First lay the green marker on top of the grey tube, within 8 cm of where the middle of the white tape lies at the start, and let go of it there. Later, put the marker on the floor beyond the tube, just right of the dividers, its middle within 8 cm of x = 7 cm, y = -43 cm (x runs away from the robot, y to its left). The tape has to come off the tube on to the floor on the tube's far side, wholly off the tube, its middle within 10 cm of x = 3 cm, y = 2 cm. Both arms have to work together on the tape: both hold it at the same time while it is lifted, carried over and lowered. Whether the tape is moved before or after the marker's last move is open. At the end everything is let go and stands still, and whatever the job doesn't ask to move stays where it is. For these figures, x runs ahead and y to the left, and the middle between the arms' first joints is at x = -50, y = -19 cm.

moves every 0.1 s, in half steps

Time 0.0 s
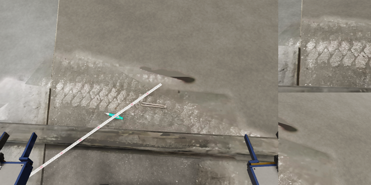C570 R602641263504536593595470507086e611624120 L398644263500540592600504499086e396626122

L502502510496500500500
R500504500 L505504518489500498500
R500504500 L511506541478500498500
L516510558469498497500
R497504499 L525510576462498496500
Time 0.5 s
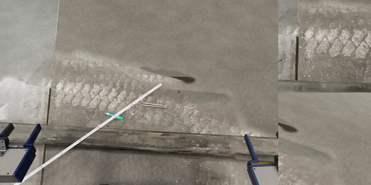C570 R602641263504536593595470508086e612624120 L399646270499554584600504499086e391634140

R499504498 L531512587455500494500
L543520582457502495500e497498714
L555532571462502496500
L572556547470502494500
L584564534478504493500
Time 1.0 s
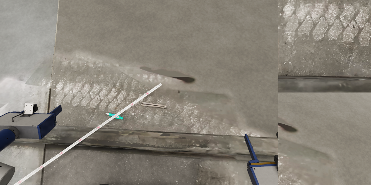C570 R602641263504536593595470508086e611624120 L413658290502581558600500496086e394634188

L593582518480504493500
L598584516483504494500
L601586510483504494500
L599586511483504494500
L599584511483504494500
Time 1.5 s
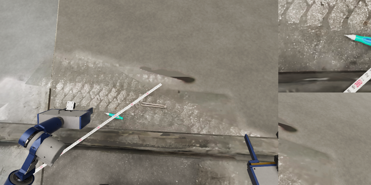C570 R602641263504536593595470507086e611624120 L438681294508589544600495492086e406633196

L597582512483504494500
L583568511487504494500
L571556507489504494500
L548538503492502495500
L531522503495500498500
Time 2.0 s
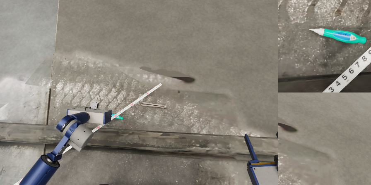C570 R602641263504536593595470507086e611624120 L455696296512593534599491489086e416629203

L517510500
L508502499
L503500497
L505500496
L505502496
L503500497
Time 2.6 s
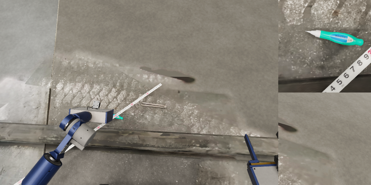C570 R602641263504536593595470507086e611624120 L456697296512593534599491489086e417628204

hold
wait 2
L484502476494506502490
L467502453491512505490
L445504425488516509479
L430504403485520510481
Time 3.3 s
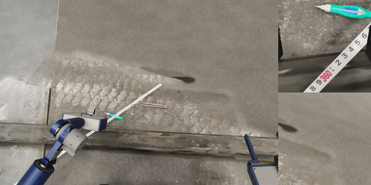C570 R602641263504536593595470507086e611624120 L448697284511596527598494480064e411631199

L427506395483524511475
L427504395483524511481
L425504396483524511475
L425504396484524513480
L425504396484522513475
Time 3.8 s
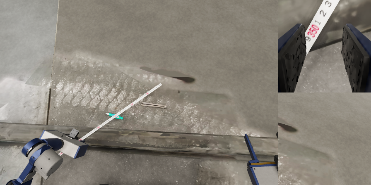C570 R602641263504536593595470507086e611624120 L431697260506599511592499462028e397635188

L428504397483522511481
L440514418487518510484
L456522436490514506489
L479534467494508502500
L493546492
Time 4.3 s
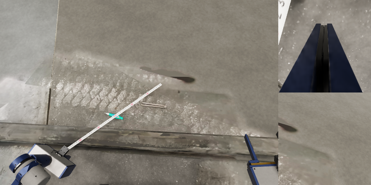C570 R602641263504536593595470507086e611624120 L418703242500600500586500449000e387636179

L493534509
L487518516
L486506525
L488500530
L482498531
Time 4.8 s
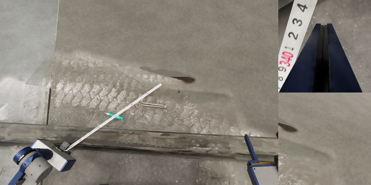C570 R602641263504536593595470507086e611624120 L415707247500600500586500448000e386635182

L474500527
L459500516
L445500508
L437500503
L437500503
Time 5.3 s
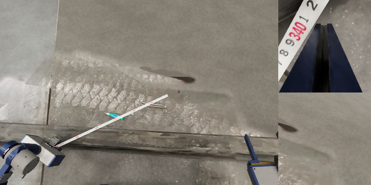C570 R602641263504536593595470507086e611624120 L402706250500600500586500448000e379632183

L424500504
L410500505
L401500504
L398498503
L388498505
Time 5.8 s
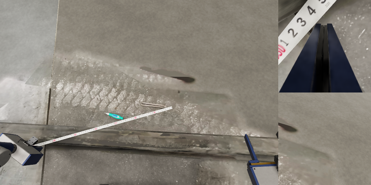C570 R602641263504536593595470507086e611624120 L381706251500600500585500448000e368627181

L382500505
L374500506
L369498506
L370496508
L370498508
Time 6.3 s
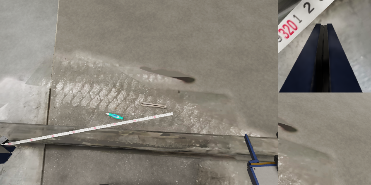C570 R602641263504536593595470507086e611624120 L345707252500600499585500448000e355617184

L370498508
L370496508
L394496509
L419496508
L460496507
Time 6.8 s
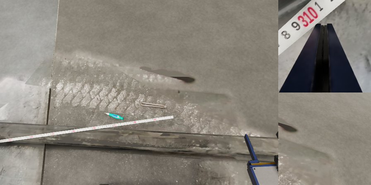C570 R602641263504536593595470507086e611624120 L317707253500600500586500448000e350608193

L489496504
hold
hold
hold
L503498497
L506496493
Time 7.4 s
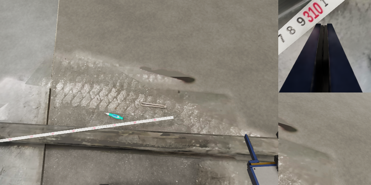C570 R602641263504536593595470507086e611624120 L317706254500600500585500448000e350608193

L508480488
L512466487
R497502503 L532460498502498499514
R493502505496498501500 L553460509504496499506
R474508516486492501500 L584474523506492498500
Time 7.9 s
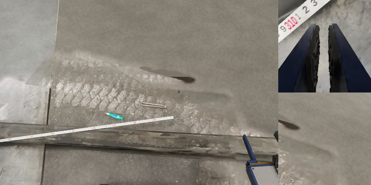C570 R600643263503540592595471510086e612626124 L326697255500600502587501451004e349610186

R457514527477486500500e507538579 L609490533505490496500
R435516542467480502500e505550633 L624498538507490495512
R420522553458478503500 L627498541507488495512
R414520559458476503500 L630500542507488495511
R414520559457474504500 L631500544509490495506
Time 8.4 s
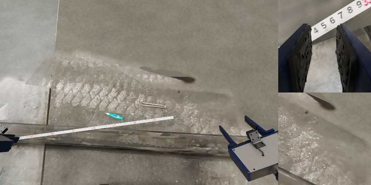C570 R582649275486569571592482536086e612635162 L359696264504600509592500461019e360620187

R413522557456474502500 L631500544509490495509
R415520557458474501500 L630500542507488495507
R419524544466470496500 L629498544507488495509
R423528534473466491500 L631498544509488495506
R431540516483460483500 L631498544509488495508
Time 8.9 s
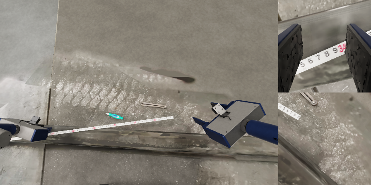C570 R561658286474588539577494564086e604627199 L393696276507598516596498472035e377627193

R438542507491456478500 L631500544509490495507
R441548502495454476500 L631498546509490496509
R441548502497454475500 L631498544507488495507
R442546501497454475500 L631496544507488495509
R442548499495454476500 L631496544509488495507
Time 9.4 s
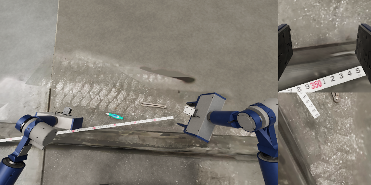C570 R545671286482595524541485590086e596620210 L427696287509597524598496483051e399630201

R440548500495454476495 L627502541509488495507
R440546500497454475495 L620506539506490493505
R440544500497454475500 L607520532505490492500
R442544501497454475500 L594532526505490490500
R453534501497464482500 L584546517502492489500
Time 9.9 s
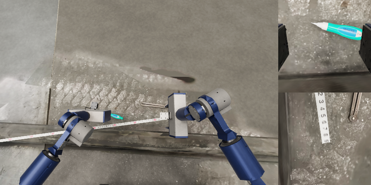C570 R531683286495599516497484599083e582612219 L455703295513595530599489493057e417626207

R463526499497474486500 L578552513502494489500
R479514502499486492500 L570548514502494489500
R490504502501494497500 L565544513502494489500
L546530508502496493500
L530516506500498496500
